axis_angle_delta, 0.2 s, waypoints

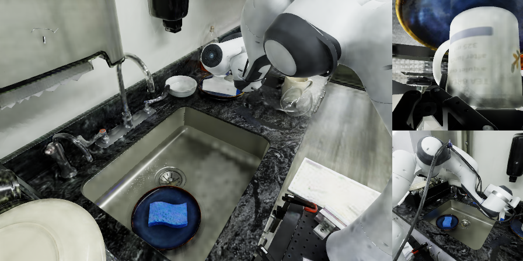R 649 -407 231, 25 -82 -52, 95 30 -2, 81. Camera 204 447 693, 43 -62 -65, -79 -61 5

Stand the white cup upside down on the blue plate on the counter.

position: 1.1 0.6 -0.4; rotation: -0.04 0.18 0.98 2.9; gripper: 4.1
